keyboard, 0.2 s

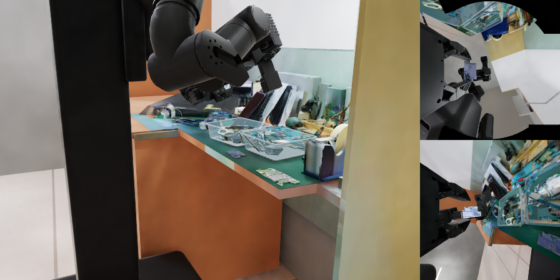R 62 97 1140, -27 43 86, -89 22 -39, 59. L 44 119 1175, 32 -34 -89, -43 -89 18, 68. Camera 322, 0 26 97, 100 0 0

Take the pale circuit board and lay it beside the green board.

R> a4 f6 w12 i1 q2 l4 x1 L> x10
